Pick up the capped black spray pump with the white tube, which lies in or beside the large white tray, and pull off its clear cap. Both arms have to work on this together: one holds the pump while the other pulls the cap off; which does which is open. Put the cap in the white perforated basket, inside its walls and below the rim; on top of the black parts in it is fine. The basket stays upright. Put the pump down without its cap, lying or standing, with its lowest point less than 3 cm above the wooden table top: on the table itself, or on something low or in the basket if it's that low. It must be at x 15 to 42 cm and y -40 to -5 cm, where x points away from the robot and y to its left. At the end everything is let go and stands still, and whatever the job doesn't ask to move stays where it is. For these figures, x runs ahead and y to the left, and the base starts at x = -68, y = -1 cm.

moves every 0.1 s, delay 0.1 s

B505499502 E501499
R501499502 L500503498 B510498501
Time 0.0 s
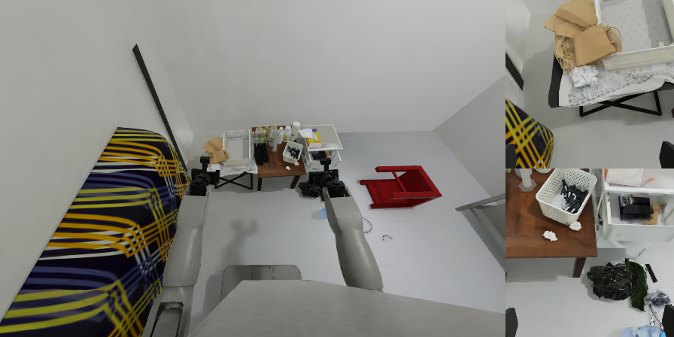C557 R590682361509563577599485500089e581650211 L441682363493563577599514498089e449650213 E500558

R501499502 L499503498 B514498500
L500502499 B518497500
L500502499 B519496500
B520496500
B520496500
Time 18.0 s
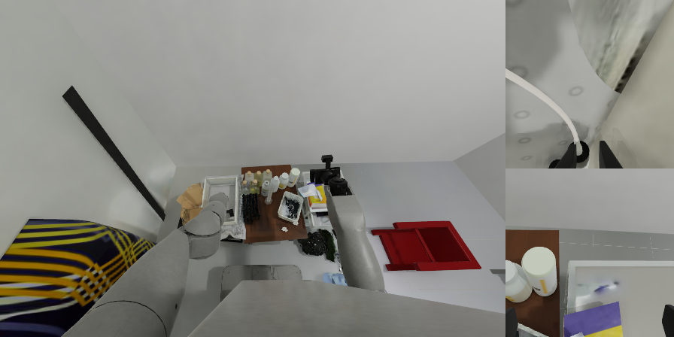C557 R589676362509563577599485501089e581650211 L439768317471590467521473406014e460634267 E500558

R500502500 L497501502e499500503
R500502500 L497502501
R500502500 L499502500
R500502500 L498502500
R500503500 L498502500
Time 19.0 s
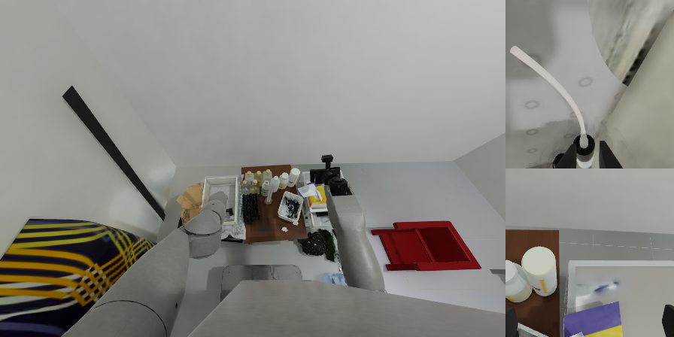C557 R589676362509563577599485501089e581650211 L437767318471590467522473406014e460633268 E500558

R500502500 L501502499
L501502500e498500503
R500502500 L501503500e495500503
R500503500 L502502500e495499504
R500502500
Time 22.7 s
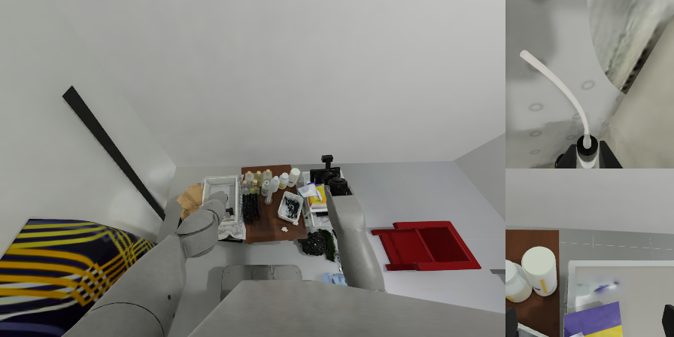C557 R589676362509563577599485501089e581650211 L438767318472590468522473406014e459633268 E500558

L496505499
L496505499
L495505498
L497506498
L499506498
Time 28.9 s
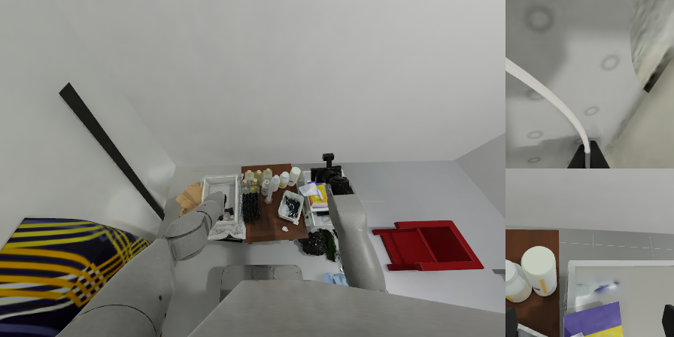C558 R590679364509563577599485501089e583656214 L442773321480593470522474406003e449639268 E500558

L503495505507496488500e459499485
L502496506506497490500
L505497509506498492500
L508497510507499493500
R500498500 L507497512507499495500
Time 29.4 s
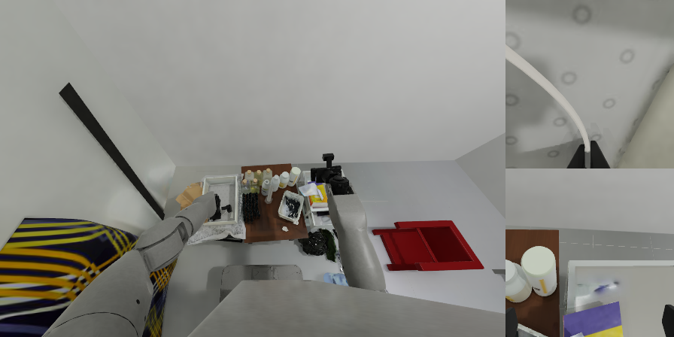C558 R590679364509563577599485501089e583656214 L443772325497598480523482405004e434639263 E500558

R500498500 L505497512506499496500
R500498500 L503499507504500498500
R500498500 L502500504e500500499
R500498500 L501500501501500499523
R500498500 L503499501501500499523
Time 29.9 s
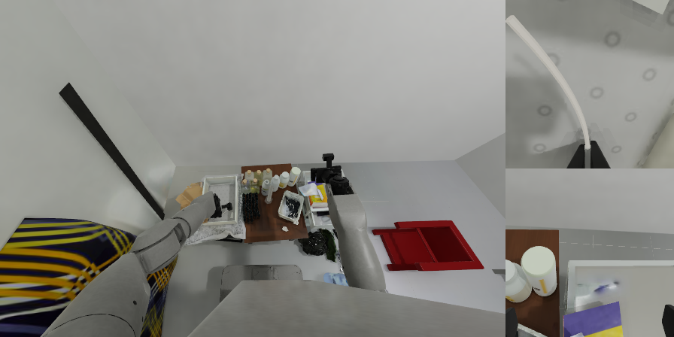C558 R590680364509563577599485501089e583656214 L444772329501599487523487404012e432639261 E500558

R500498500 L502498499500500500514
R500498500 L500498503
R500498500 L500497504
R500498500 L501497503
R500497500 L501498501
R500498500 L499492501499500504500
R500498500 L496486501498501508500
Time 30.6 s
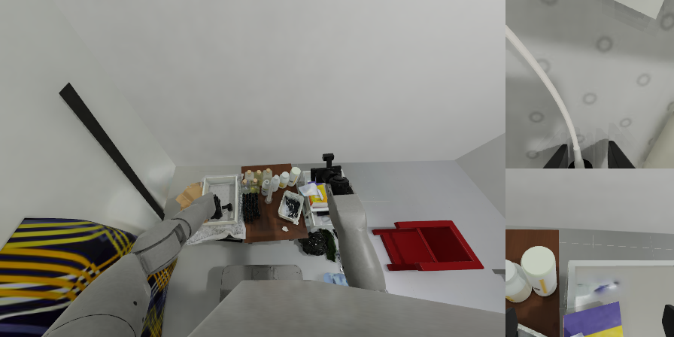C558 R590680364509563577599485501089e583656214 L444772327500599486524486404025e432639261 E500558

R500498500 L494487501498502507500
R500497500 L492490502498501505500
R500497500 L487492500498500505500
R500498500 L489494499498500503500
L493496498
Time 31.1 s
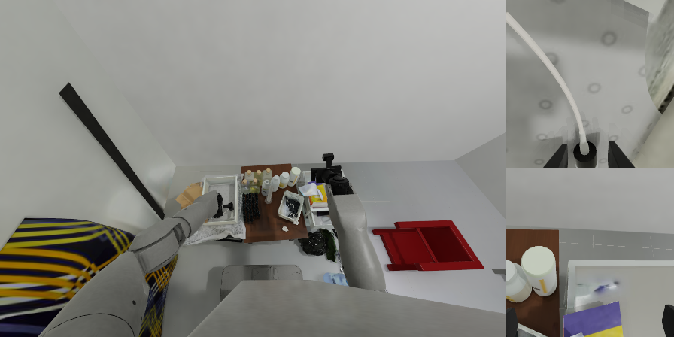C558 R590680364509563577599485501089e583656214 L443769328491598484523487404025e431638262 E500558

R500497500 L496497499
R500498500 L497497499
R500498500 L498497499
R500498500 L497496499
R500498500 L498497499
R500498500 L499497500
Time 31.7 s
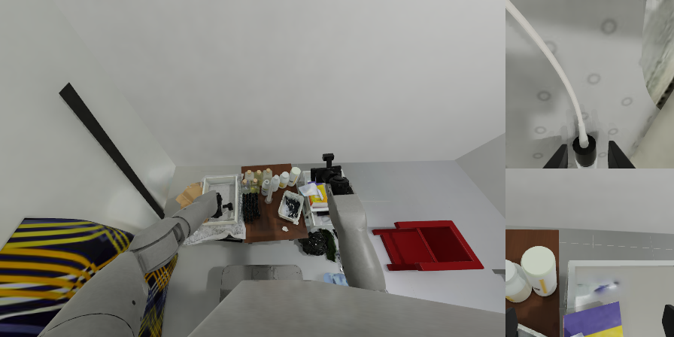C558 R590680364509563577599485501089e583656214 L443769328491598484523486404025e431638262 E500558

R500498500 L498498500
R500498500 L499498500
R500498500 L499497500
R500497500 L500498499
R500498500 L499498499
R500498500 L501498500
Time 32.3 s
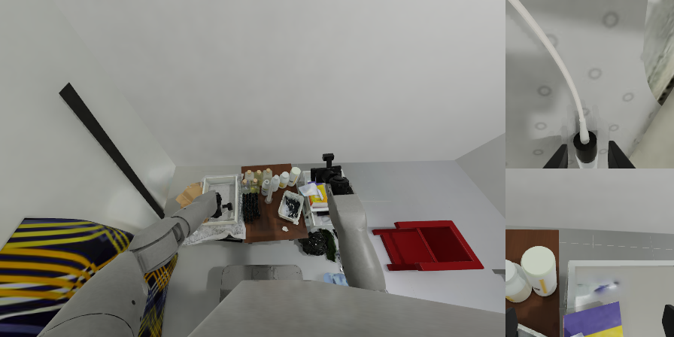C558 R590680364509563577599485501089e583656214 L442769328490598483523486404025e430638261 E500558

R500498500 L501498499
R500498500 L501498499
R500498500 L501498500
R500498500
R500498500
R500498500
R500498500
R500498500
R500498500
R500498500 L500498500
R500498500 L500498500
R500498500 L500498500
R500498500 L498498500506498504500
R500497500 L496498500511495507500
R500498500 L498501496508497505500
R500498500 L496507489502498502500
R500498500 L496507494
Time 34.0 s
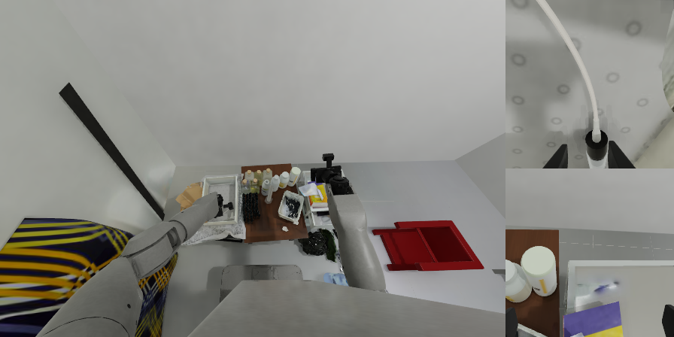C558 R590680364509563577599485501089e583656214 L442769328484599493527497404025e428639258 E500558

R500498500 L498506499
R500497500 L502503501
R500498500 L506502501
R500498500 L504500501
R500498500 L502500501
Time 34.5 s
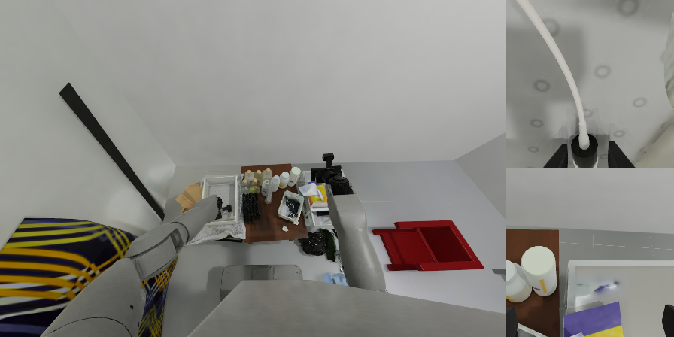C558 R590680364509563577599485501089e583656214 L441772327483598492528497404025e430640258 E500558

R500498500 L500500501
R500498500 L500501502
R500498500 L501501502
R500498500 L502500502
R500498500 L503499502
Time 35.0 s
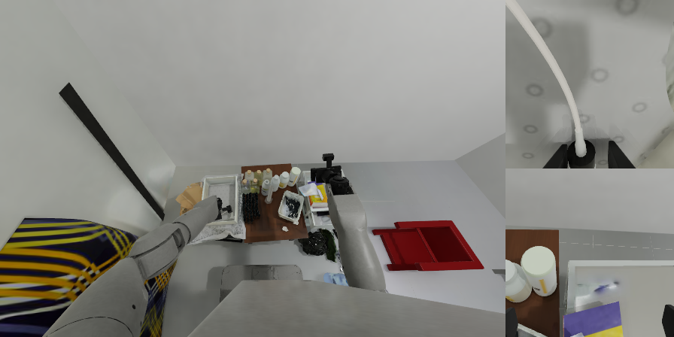C558 R590680364509563577599485501089e583656214 L440773326483598492528497404025e431640258 E500558

R500498500 L502499503
R500498500 L502500503
R500498500 L500500500500500500500
R500498500
R500498500
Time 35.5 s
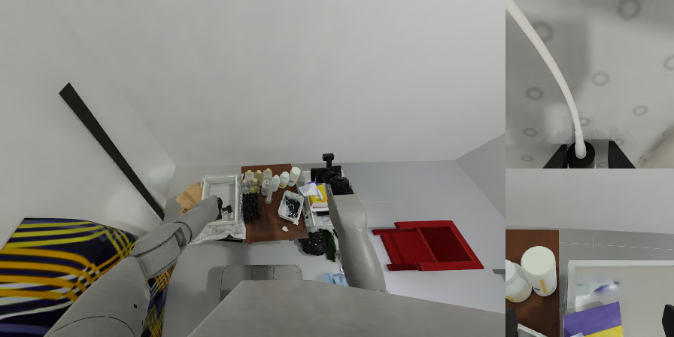C558 R590680364509563577599485501089e583656214 L440774326483598491529496404025e432641259 E500558

R500498500 L501499502
R500498500 L500499502500500500495
R500497500 L501499502501500500495
R500498500 L501499501501500500490e498500499
R500498500 L501499500500500499490
R500498500 L500498500500500500491
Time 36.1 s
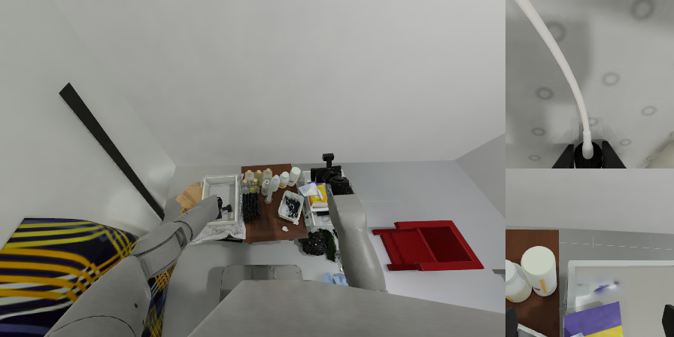C558 R590680364509563577599485501089e583656214 L440774327483598492529497404013e433640259 E500558

R500498500 L501498500500500500493
R500498500 L501498500500500500495
R500498500 L500498501500500500495
R500498500 L501498500500500500505
R500498500
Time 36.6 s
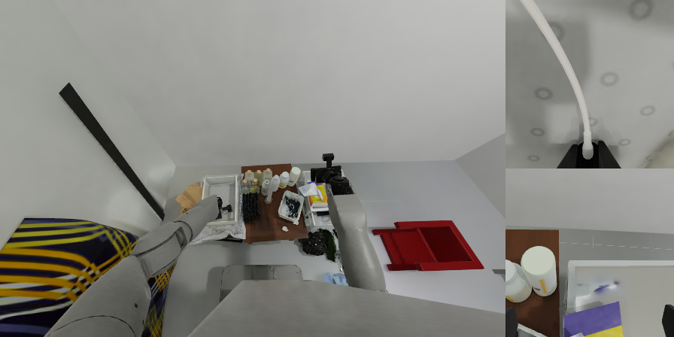C558 R590680364509563577599485501089e583656213 L440774327483598492529497404013e433640259 E500558

R500498500
R500498500
R500498500
R500498500
R500498500
R500498500
R500498500
R500498500
R500498500
R500497500
R500497500
R500498500 L500498500
R500498500
R500498500 L499498500
R500498500 L500498501
R500498500 L500498501
R500498500 Le497500498
R500498500
R500498500
R500498500 L501498500
R500498500 L500498500
R500498500
R500498500
R491506491501498504495 L502490501
R482514481502495509495 L503483501
R484517479500495508495 L500483501
R485521476499496507493 L496476501501499499500
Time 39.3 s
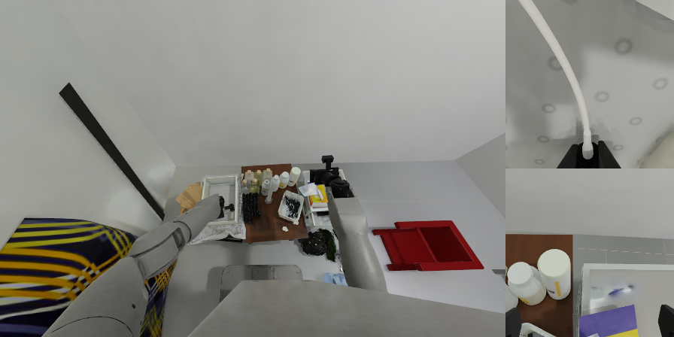C558 R586683360500561579600493506084e583655209 L445770329485599493527498404013e428639258 E500558

R482517479501495509495 L497468500501499497500
R483513482501496508500 L498468501501499496500
R484516480501496508495 L500468501500497494500
R481517478501495509495 L504466499500496492500
R484516480500496508500 L505471497500497492500
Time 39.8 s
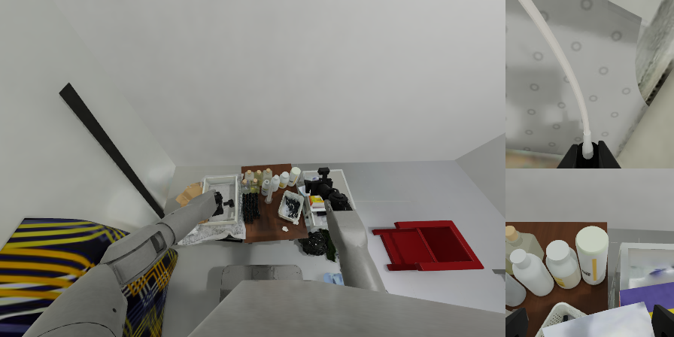C558 R577690351484558580599507515073e582655199 L448755330495600495530497405013e416635254 E500558

R484518479500496508494 L502473495499495492500
R480518478502495510495 L503472494498492490500
R484515481501496508500 L501477494498493492500
R484518478500496507495 L502479494498493492500
R480518478501494509495 L507476494497492489500
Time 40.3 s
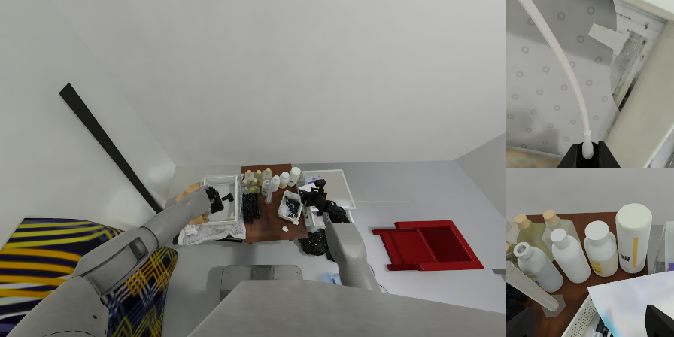C558 R570699342470553579595520522066e582653191 L452743331512599496538491408013e407632248 E500558

R482515481501495508500 L508481492497494491500
R484517480500496508495 L507484494498494492500
R482518478501495509495 L513484495498492490500
R484515481501496508500 L512487493498493491500
R483517479500496508495 L515492492497494491500
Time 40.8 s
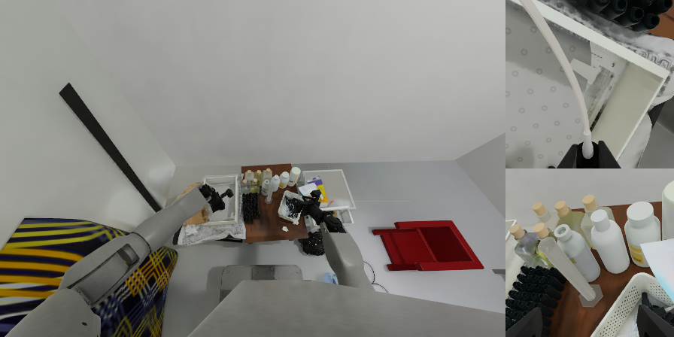C558 R561707333455546577589534531058e582652186 L460734330531595496546481414013e404633243 E500558

R480517478501495509495 L520492493497492489500
R483514482501496507500 L517494494498493491500e507507487
R483516480500496508494 L523497494498494491500
R481517478501495510495 L531499491497493489500
R484515481501496508500 L527499492498494490500
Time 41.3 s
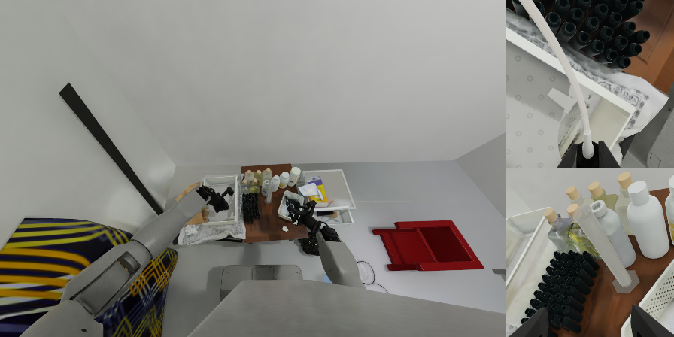C558 R552715324443535574579546540048e581651183 L469732329548588498553470421013e407636238 E500558

R483516480500496507495 L525500492498494491500
R480517478501495509495 L527499494498493489500
R483513483501496508500 L522498496498494491500
R484516482500496508495 L524499494498494491500
R481515480502495510495 L528498494498492489500
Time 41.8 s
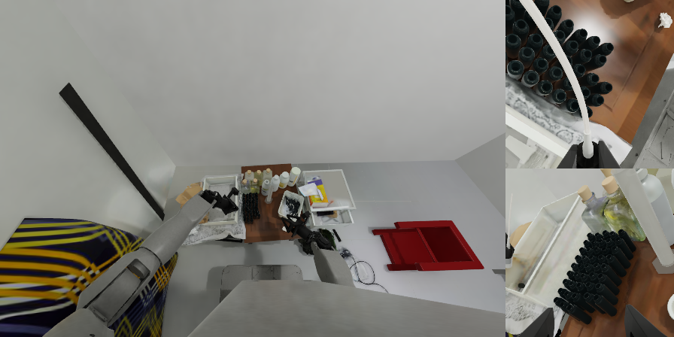C558 R544723313433526569569555546041e579652184 L482731327562579503555459427013e414642234 E500558

R484512484501496508500 L523500494498494490500
R482515484501496508494 L525501492497494490500
R479514483502494510495 L528499495497492489500
R483512489501496507500 L523498496498494491500
R478510496501497506500 L527499493498494490500
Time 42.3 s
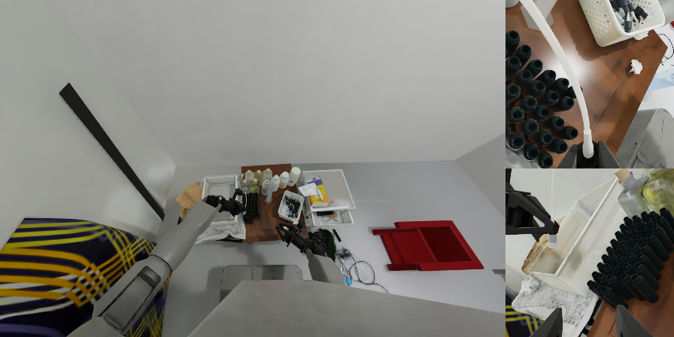C558 R535731304424515563556563553033e577653187 L493731327573567510555449434013e421646229 E500558

R471509499502496508500 L531498494497491487500
R466508510501497505500 L533498494497490486500
R469503518 L532500491497493488500
R475498520 L526500492498495490500
R486497512 L513499496499497495500
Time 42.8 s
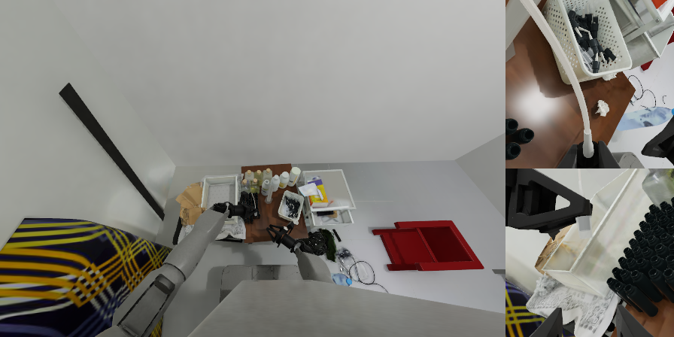C558 R521736306421508560549566556033e571655196 L510731325584550519551435443013e432651224 E500558

R489499509 L503498500
R489499508 L497498500
R489501507e501499510 L496497501
R487498507e502499509 L496498500
R492497508 L496498500
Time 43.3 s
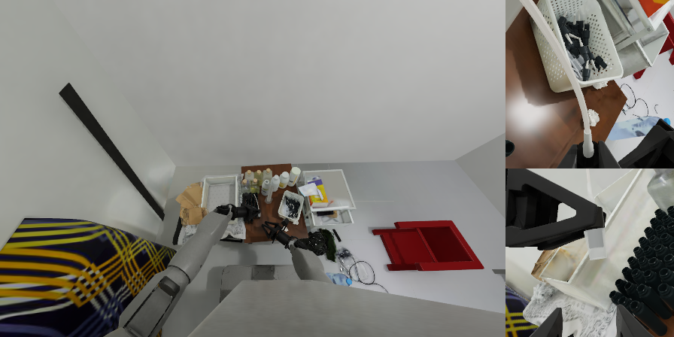C558 R514737309420508559548567556033e569655200 L511731324585548520550434444013e435652223 E500558

R498497510 L497498500
R498498508 L498497500
R495498506 L500497500
R495499505 L500497500
R496498504 L500498500
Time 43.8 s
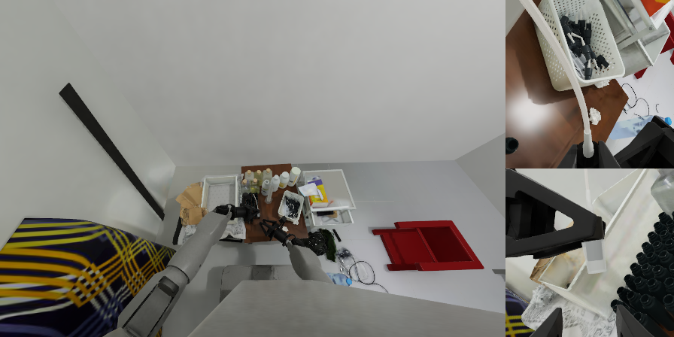C558 R514737312421508560549566556033e568656203 L510731324585549520551434444013e434652223 E500558

R497497503 L500498500
R498497502 L500498500
R498497501
R498498500 L500498500
R499498500 L500498500
R499498500 L500498500
R499497501 L500498500
R499497501 L500498500
R500498500 L500498500
R500498500
R500498500 L500498500
R500498500 L500498500
R500498500 L500498500
R500498500
R500498500 L500498500
R500498500
R500498500 L500498500
R500498500 L500498500
R500498500 L500498500
R500498500 L500498500
R500498500 L500498500
R500498500 L500498500
R500498500 L500498500
R500498500 L500498500
R498497504500500500496 L500498500
R497495509 L500498500
R495494512 L500498500
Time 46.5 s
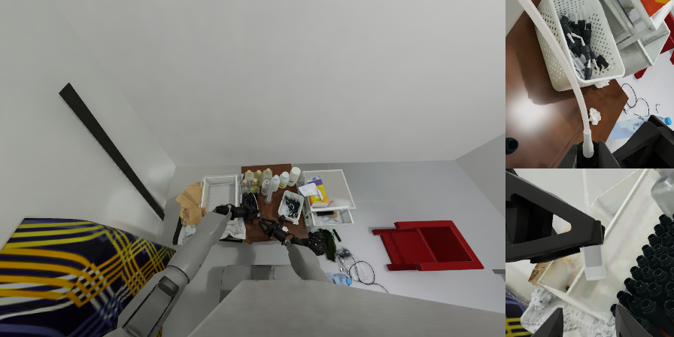C558 R513737313421508560549566556031e567656204 L511731324585549520551434444013e434652223 E500558

R495494513 L500498500
R494495512 L500498500
R494496511 L500498500
R492497509e502499510 L500498500
R490498509e503498511 L500498500
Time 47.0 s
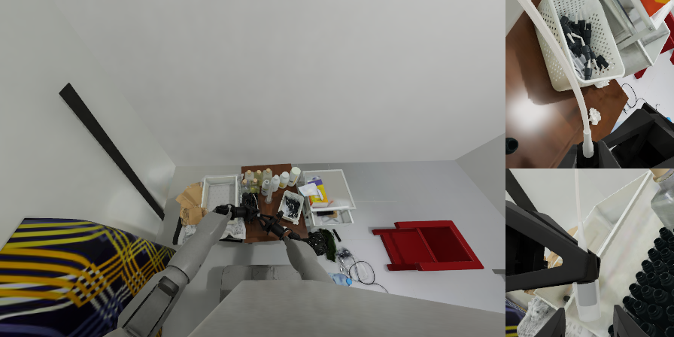C558 R509735319421508560549566556029e566656208 L511731324585549520551434444013e434652223 E500558

R495498505 L500498500
R503499504 L500498500
R505499501 L500498500
R504500500 L500498500
R504499499 L500498500
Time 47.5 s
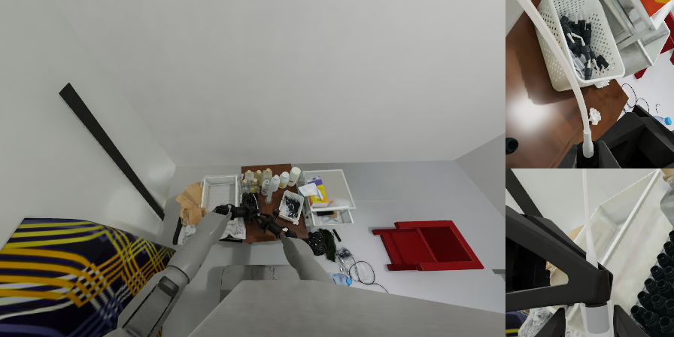C558 R506735321420507560549566557029e566656211 L510731324585549520551434444013e434652223 E500558

R504499500499501501495 L500498500
R503499500499500501495 L500498500
R501498501500500500490 L500498500
R500499499500500500490 L500498500
R500498499500500500490 L500498500
R499498499500500500492 L500498500
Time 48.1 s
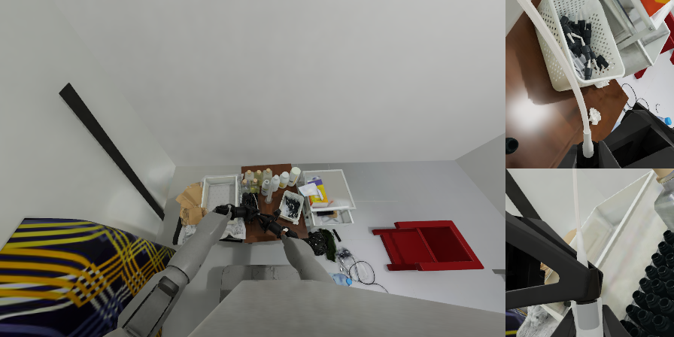C558 R508735321421507561549567556015e566656211 L510731324585549520551434444013e434652223 E500558

R499498500500500500493 L500498500
R500497500500500500493 L500498500
R500497500500500500495 L500498500
R500498500500500500505 L500498500
R500500498 L500498500
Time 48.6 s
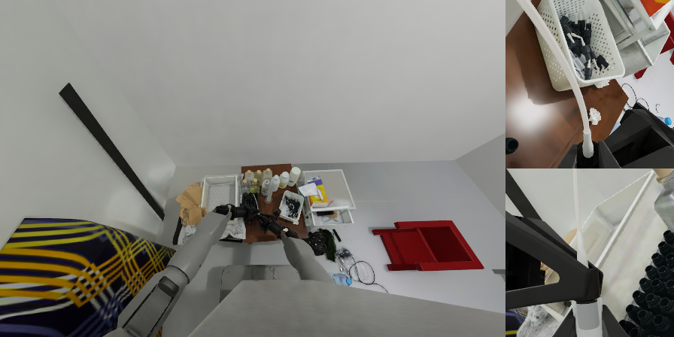C558 R508735321421507561549567556014e566656211 L510731324585549520551434444013e434652223 E500558

R500502496 L500498500
R499504492 L500498500
R499506490 L500498500
R500506491 L500497500
R500506490 L500497501
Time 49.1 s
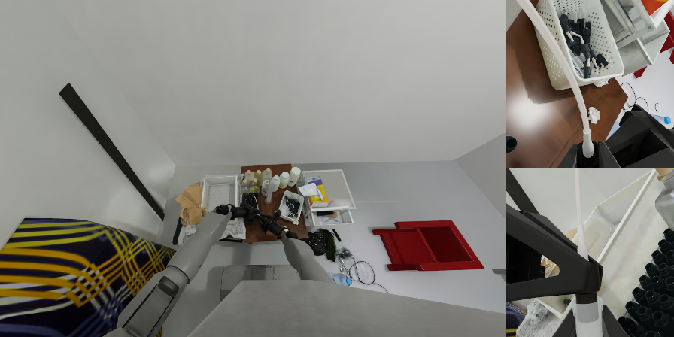C558 R508737320421507561549566557014e566656211 L511731324585549520551434444013e434652223 E500558

R500504492 L500498500
R499504493e506498500 L500498500
R499504493e507498501
R500504493 L500498500
R506503497 L500498500
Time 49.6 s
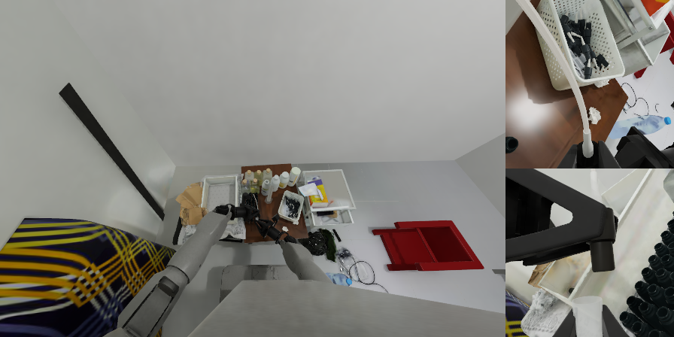C558 R506740314420507560548567556014e567656210 L510731324585549520551434444013e434652223 E500558

R504500499
R502498500
R501498501
R501498501 L500498500
R501498500 L500498500
R501498500 L500498500
R501498500 L500498500
R501498501 L500498500
L500498500
L500498500
R500498500 L500498500
R500498500 L500498500
R500498500 L500498500
R500498500 L500498500
R500498500 L500498500
R500498500 L500498500
R500498500 L500498500
R500498500 L500498500
R500498500 L500498500
R500498500 L501498500
R500498500 L500498500
R500498500 L500498500
R500498500 L500498500
R500498500 L500498500
R500498500 L500497500
R512500501496503495500 L500502494503504505500
R525502502493506491500 L500508487506508511500
R534500500492507488500 L500510484509510515500
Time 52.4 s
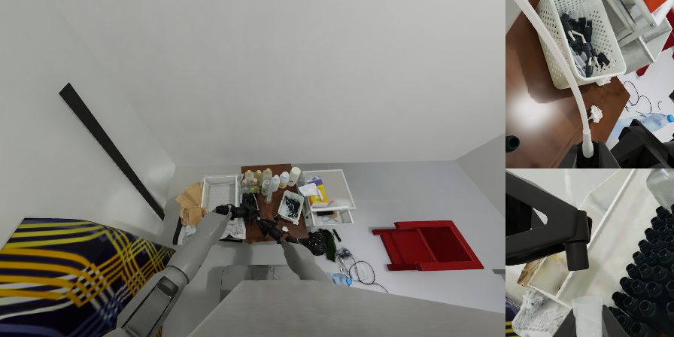C558 R511740317424514563555566551014e570656207 L511733322583553518552440440013e433651223 E500558

R535504496491507488500 L499510485509510515500
R532504495491506488500 L498509485508510514500
R530503497491507489500 L498509486508510514500
R530501499492507489500 L498509487508510514500
R530501499492507489500 L499508490509509514500
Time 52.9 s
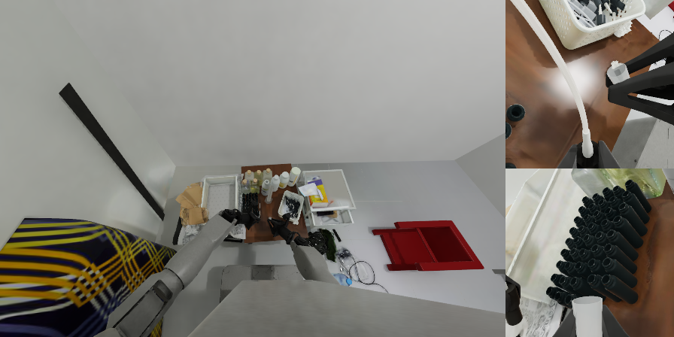C558 R529744317440540569575559531014e576655196 L511740313569571513552463423013e428650222 E500558

R530502499491506488500 L499508492509509514500
R530502499491506488500 L500509492508510514500
R528502502491507488500 L501511494508510514500
R527502505492507489500 L501510497509509514500
R523503510492507489500 L501510499509509514500
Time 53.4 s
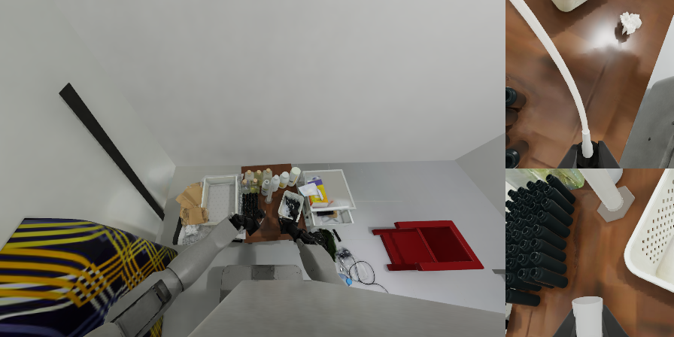C558 R545747319460562567589545512014e578654193 L512747308552584514544488411013e427649223 E500558

R521504513491507489500 L503511499508510514500
R516505519491507489500 L503513502508510514500
R513503526492507489500 L503514505509509514500
R513502530493507489500 L505513506509509513500
R514503529493507489500 L506514504509509513500
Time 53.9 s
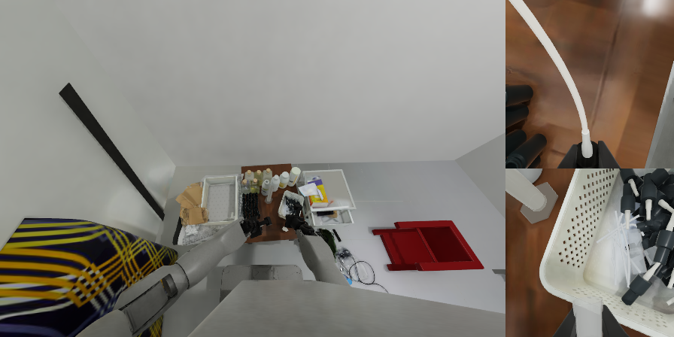C558 R557751327484579560597524494014e574655200 L512755307532593520528511405013e430649228 E500558

R512504525492506490500 L505513505508509513500
R509503521493505492500 L505511505507507511500
R506500519495504494500 L505507507506505509500
R502499511498502497500 L503502505503503505500
R502499508498502497500 L501501505503503504500
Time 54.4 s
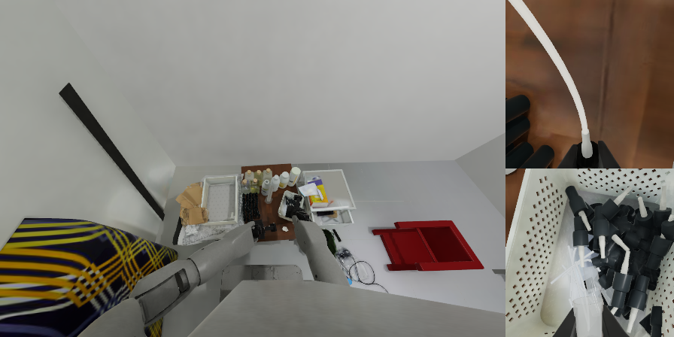C558 R563753337500585552598510483014e569656212 L514762307519595526514524404012e435651232 E500558

R504500507497503496500 L501502504503503504500
R503501506496502496500 L500504503503503505500
R500499507498501498500e502498512 L502502502503502504500
R501497510499502498500e504498512 L504500503503502504500
R502498509498501497500 L503501502502502504500
